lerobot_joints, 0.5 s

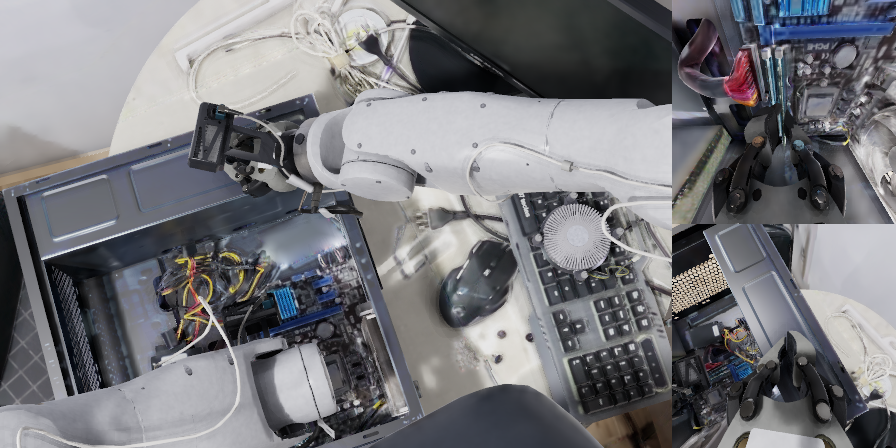R joints -155 71 135 -83 21 -3 7, 549 18 207, 43 62 -66, 82 -57 0, 0. L joints -16 -77 44 -110 -80 46 2, 282 66 61, 5 -1 -100, -13 -99 0, 1. Camera 204 38 1277, 20 -10 -97, -43 -90 0
{"right_j1.pos": -155.1, "right_j2.pos": 71.0, "right_j3.pos": 135.0, "right_j4.pos": -83.3, "right_j5.pos": 21.2, "right_j6.pos": -3.0, "right_j7.pos": 7.0, "right_grip.pos": 0, "left_j1.pos": -16.3, "left_j2.pos": -76.8, "left_j3.pos": 43.9, "left_j4.pos": -109.7, "left_j5.pos": -79.8, "left_j6.pos": 46.1, "left_j7.pos": 2.4, "left_grip.pos": 1}

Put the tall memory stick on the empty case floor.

{"right_j1.pos": -155.1, "right_j2.pos": 71.0, "right_j3.pos": 134.7, "right_j4.pos": -83.3, "right_j5.pos": 21.2, "right_j6.pos": -3.1, "right_j7.pos": 7.5, "right_grip.pos": 0, "left_j1.pos": -21.6, "left_j2.pos": -79.3, "left_j3.pos": 46.7, "left_j4.pos": -111.5, "left_j5.pos": -84.1, "left_j6.pos": 42.4, "left_j7.pos": 2.7, "left_grip.pos": 0}
